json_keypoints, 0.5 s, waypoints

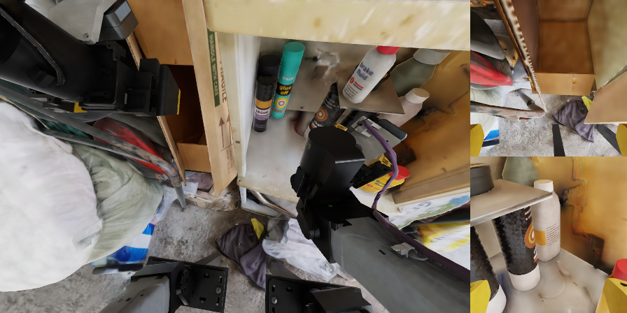R 319 -224 166, 65 -75 -15, -76 -65 -3, 78. L 271 189 302, 47 -1 -89, 0 -100 1, 93. Camera 108 12 454, 48 10 -87, 11 -99 -6
{"right": {"points": [241.4, -134.3, 183.5, 356.4, -192.1, 167.6, 281.6, -256.1, 164.3]}, "left": {"points": [214.7, 190.6, 408.6, 270.6, 132.9, 303.0, 270.5, 245.9, 301.7]}}

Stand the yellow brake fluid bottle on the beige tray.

{"right": {"points": [228.6, -147.2, 112.9, 321.7, -234.5, 89.2, 232.0, -275.9, 96.6]}, "left": {"points": [214.6, 190.5, 408.6, 270.5, 132.8, 303.1, 270.5, 245.8, 301.8]}}
